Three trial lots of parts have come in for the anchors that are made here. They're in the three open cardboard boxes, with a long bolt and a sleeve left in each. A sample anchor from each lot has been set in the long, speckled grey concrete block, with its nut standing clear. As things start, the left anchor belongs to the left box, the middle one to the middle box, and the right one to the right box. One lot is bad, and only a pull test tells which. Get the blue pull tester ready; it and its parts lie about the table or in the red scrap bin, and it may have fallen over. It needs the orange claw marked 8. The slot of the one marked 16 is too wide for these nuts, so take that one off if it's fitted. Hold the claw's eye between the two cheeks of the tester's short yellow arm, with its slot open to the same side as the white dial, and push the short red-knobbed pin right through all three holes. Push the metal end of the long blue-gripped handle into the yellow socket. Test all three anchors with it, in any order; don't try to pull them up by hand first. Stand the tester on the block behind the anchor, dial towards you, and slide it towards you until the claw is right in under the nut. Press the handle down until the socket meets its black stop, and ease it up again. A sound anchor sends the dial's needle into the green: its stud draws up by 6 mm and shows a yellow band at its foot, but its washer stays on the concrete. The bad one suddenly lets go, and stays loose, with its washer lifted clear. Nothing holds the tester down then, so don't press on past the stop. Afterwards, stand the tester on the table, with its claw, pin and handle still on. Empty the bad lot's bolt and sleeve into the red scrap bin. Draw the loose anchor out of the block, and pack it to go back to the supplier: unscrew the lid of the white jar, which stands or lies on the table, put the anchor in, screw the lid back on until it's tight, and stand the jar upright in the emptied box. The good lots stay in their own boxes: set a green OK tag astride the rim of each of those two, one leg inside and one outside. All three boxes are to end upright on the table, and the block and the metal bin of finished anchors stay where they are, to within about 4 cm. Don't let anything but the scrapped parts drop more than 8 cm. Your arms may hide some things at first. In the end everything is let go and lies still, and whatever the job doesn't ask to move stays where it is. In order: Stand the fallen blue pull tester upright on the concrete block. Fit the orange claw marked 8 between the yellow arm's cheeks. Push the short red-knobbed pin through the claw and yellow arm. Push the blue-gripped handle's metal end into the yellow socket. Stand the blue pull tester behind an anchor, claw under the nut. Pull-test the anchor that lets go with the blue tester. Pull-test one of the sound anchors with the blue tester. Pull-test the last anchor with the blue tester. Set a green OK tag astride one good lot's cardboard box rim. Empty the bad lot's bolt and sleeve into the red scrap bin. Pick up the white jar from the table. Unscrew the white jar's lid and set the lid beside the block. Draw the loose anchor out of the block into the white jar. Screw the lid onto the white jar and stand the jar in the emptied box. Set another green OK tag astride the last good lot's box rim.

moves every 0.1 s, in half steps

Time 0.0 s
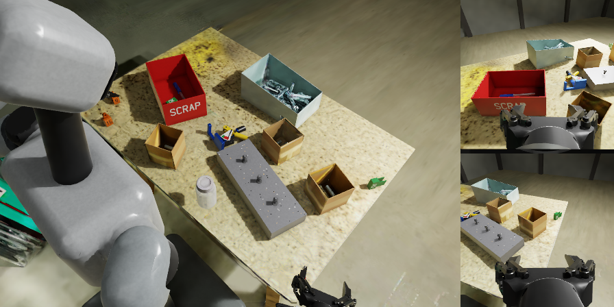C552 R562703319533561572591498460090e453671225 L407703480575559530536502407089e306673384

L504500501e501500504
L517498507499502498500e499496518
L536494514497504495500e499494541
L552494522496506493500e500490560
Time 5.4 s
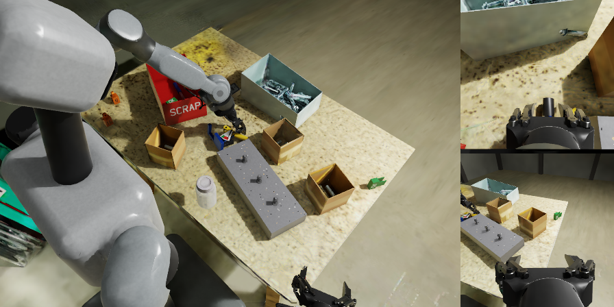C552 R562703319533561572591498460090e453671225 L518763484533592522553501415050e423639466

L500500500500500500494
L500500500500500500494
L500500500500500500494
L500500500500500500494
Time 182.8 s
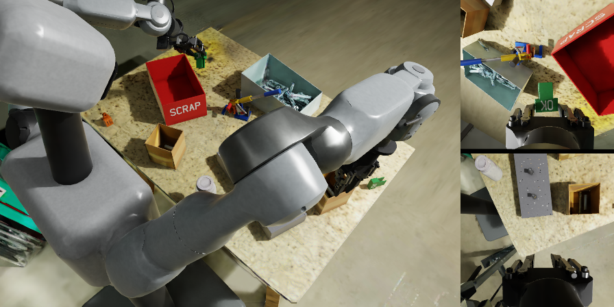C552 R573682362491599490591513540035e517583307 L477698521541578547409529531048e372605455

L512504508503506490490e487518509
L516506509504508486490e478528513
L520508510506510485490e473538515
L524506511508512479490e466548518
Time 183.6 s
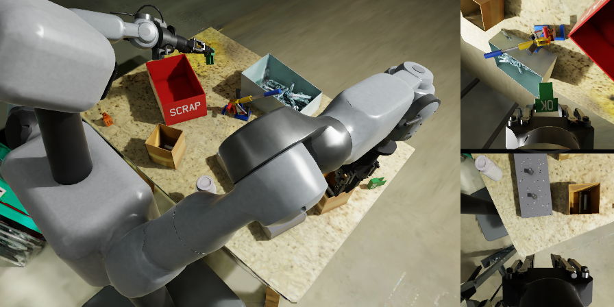C552 R573682362491599490591513540035e517583307 L486697525571554545430548553048e357624460

L506488493516520471490e442576499
L495486486519520470490e438580491
L485484477520522470490e434582482
L473486468522524473490e435580474
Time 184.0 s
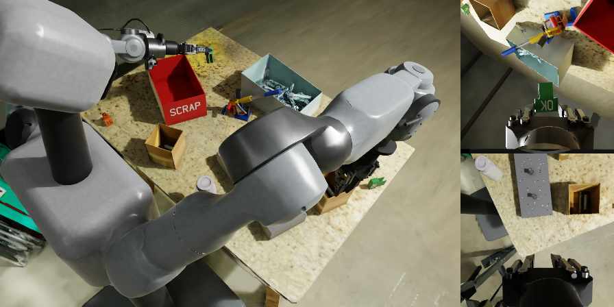C552 R573682362491599490591513540035e517583307 L485693522588530538452551571048e344641457

L463488459526524474490e435578464
L454494448527524478490e435576456
L444502437526524482490e436572447
L438504429527524485490e438566440
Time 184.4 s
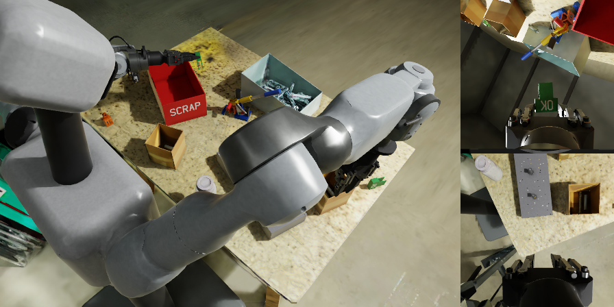C552 R573682362491599490591513540035e517583307 L475692509597509524475540588047e330656447

L432516423530524489490e442560432
L430528415529524493490e447554428
L427536412527524499490e450546424
L425544409526522503490e455538421
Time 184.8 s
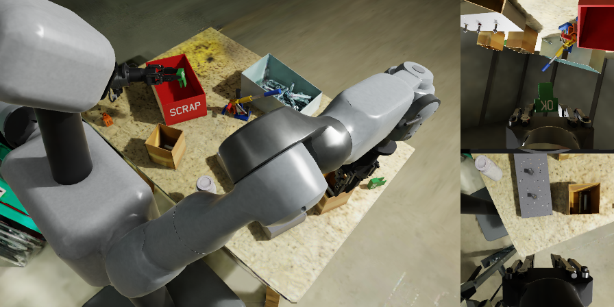C552 R573682362491599490591513540035e517583307 L460698490600502506494519598047e319667432

L427550412524520504490e461532423
L429556410521522508490e467526425
L431558417518520511490e472520428
L435556426518516511490e477514434
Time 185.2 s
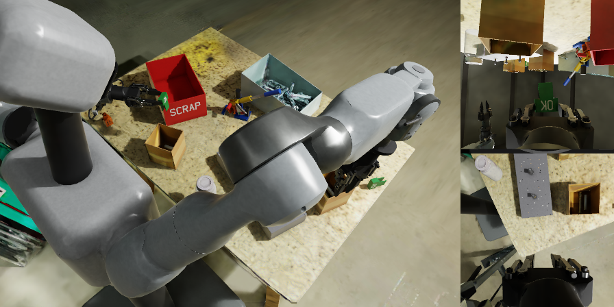C552 R573682362491599490591513540035e517583307 L445710472599509490509503600047e312673417

L442552432514514510490e481510441
L449546443509514511490e484508450
L458538456508510510490e490504460
L469528469506506508490e491502471
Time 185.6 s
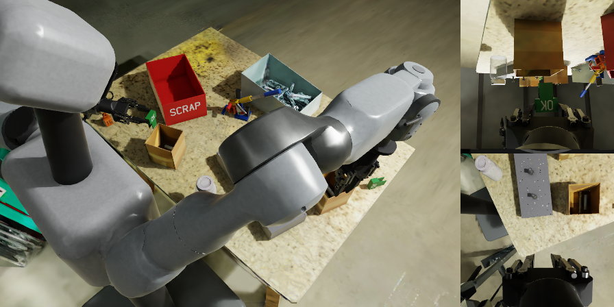C552 R573682362491599490591513540035e517583307 L435719460597518482518497598047e309674408

L481516480503504505490e496500482
L493504494e499500496
hold
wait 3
L500512500502502501490
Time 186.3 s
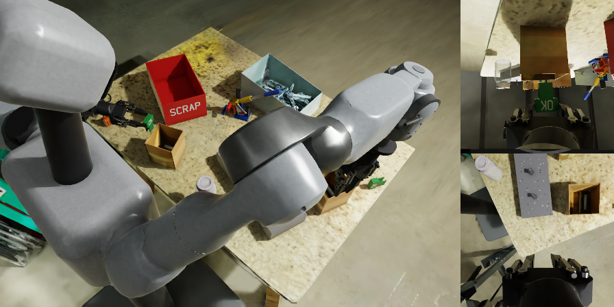C552 R573682362491599490591513540035e517583307 L434721458596519481520496598047e309674406

L500524500502504501490
L499530504499506502490
L499524504
L499524504
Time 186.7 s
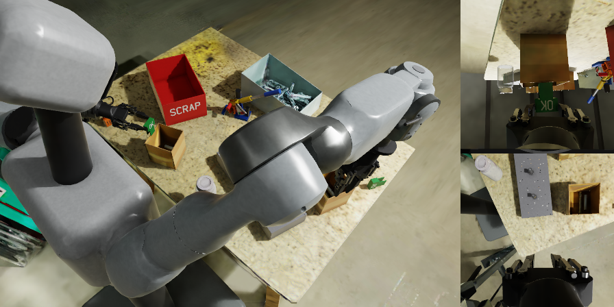C552 R573682362491599490591513540035e517583307 L434726458595520478523495597047e310675410

L499528502e504520499
L499526502e505524495
L499524502
L499528502
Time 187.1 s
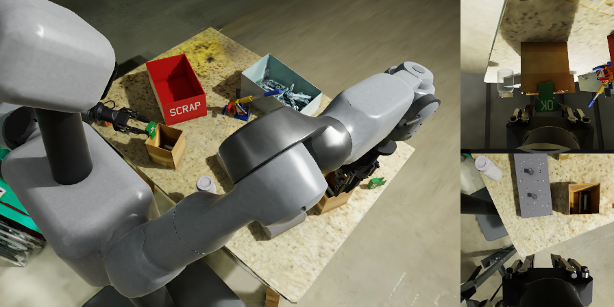C552 R573682362491599490591513540035e517583307 L434731458595520478523496597047e311678410

L499526504
L499514504499500502516e504518495
L501506502501500502516e503516490
L501500502500498500514
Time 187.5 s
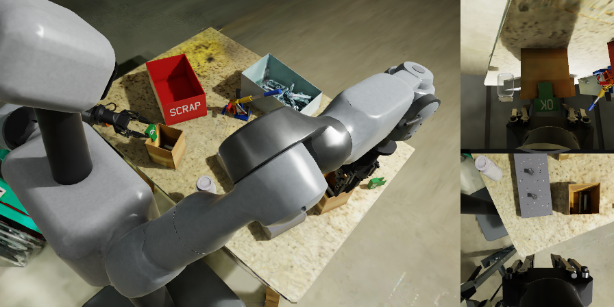C552 R573682362491599490591513540035e517583307 L434734458595521478523496597060e312680409

hold
hold
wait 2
L493496504
L484492504
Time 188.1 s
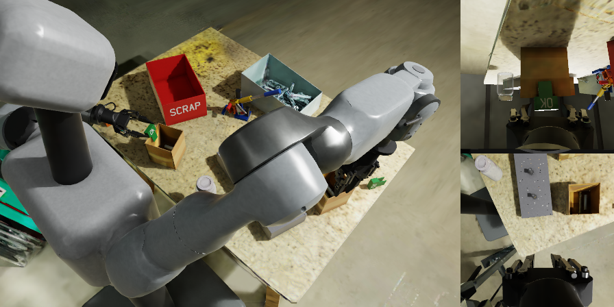C552 R573682362491599490591513540035e517583307 L433733459595521478523496597062e311681409

L482492505
L482494505e499514481
L484496504e501518482
L486488505
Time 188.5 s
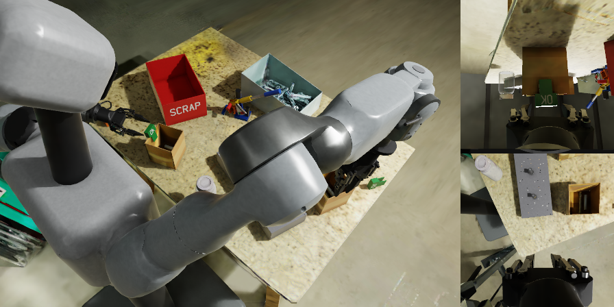C552 R573682362491599490591513540035e517583307 L430731459595521478523496597062e311682405

L486480505
L486474505
L487474503
L489480501
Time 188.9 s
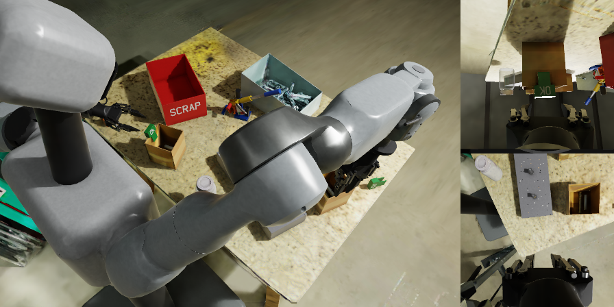C552 R573682362491599490591513540035e517583307 L427726460595521479523496597062e310681403

L494492500
hold
hold
hold
L505494505e500494508
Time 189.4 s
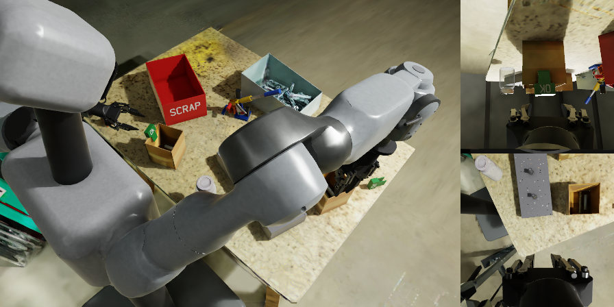C552 R573682362491599490591513540035e517583307 L427725460595521479523496597062e310680404

L523476521501498502500e501482527
L552454539501496504500e502464552
L582434543500496506500e508448577
L608428538501496511500e520438595
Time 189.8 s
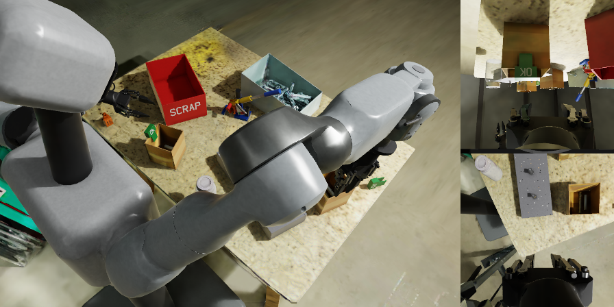C552 R573682362491599490591513540035e517583307 L439715469595525483518497598062e312672416

L632428517499498512500e533434608
L652436489499502512500e551434617
L659454456498506514500e567442620
L658470423495508517500e581452615
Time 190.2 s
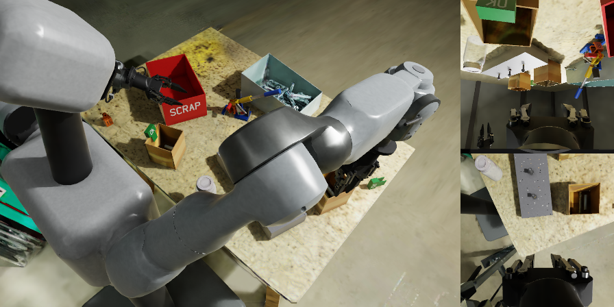C552 R573682362491599490591513540035e517583307 L471704468593534484517502599062e323660439

L644486396497510518500e590464605
L625498376497514518500e595476592
L597508373498514516500e591488577
L570508386501512513500e579494559
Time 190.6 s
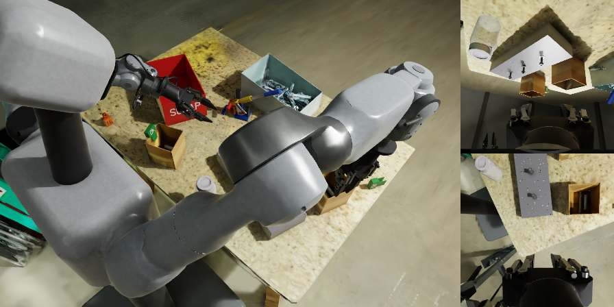C552 R573682362491599490591513540035e517583307 L494704445586545477523506597062e341655457

L546508407499510510500e563500542
L524504440500508506500e539502523
L509502475e516502509
L504500495
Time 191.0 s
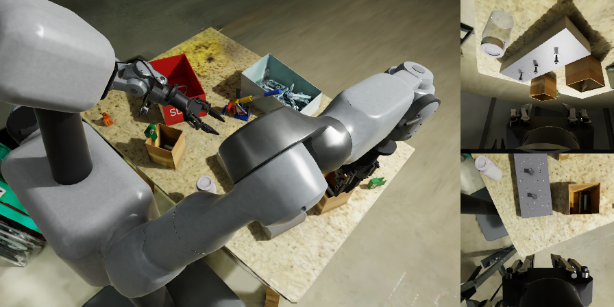C552 R573682362491599490591513540035e517583307 L499705435583549473527507596062e348655462

hold
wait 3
L506500502e505500504
L524502513498494499500e522498512
L547504527496488501500e544496522
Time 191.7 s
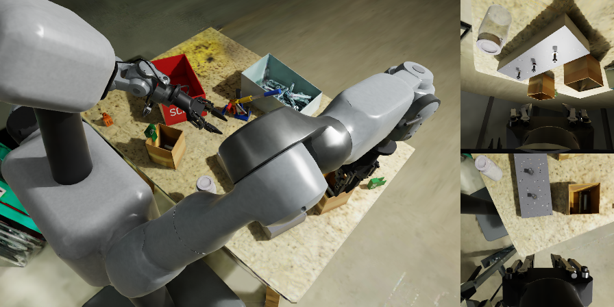C552 R573682362491599490591513540035e517583307 L503706437584549475524508597062e352654463

L567508535496484501500e566496530
L585512546496478501500e586494536
L597522549495474505500e605494535
L606530552494472507500e620494532
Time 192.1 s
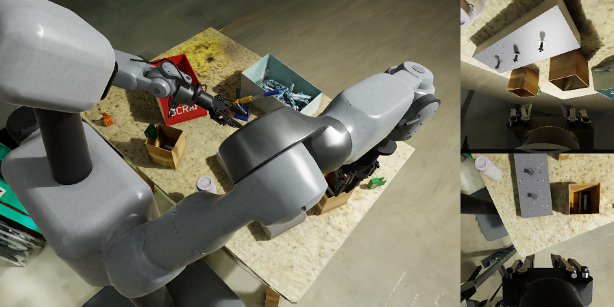C552 R573682362491599490591513540035e517583307 L521709446586550488507513599062e371653470

L611536549495468509500e632494524
L606546543496466514500e641494513
L602548530498466516500e645494502
L591552523499464518500e646494490
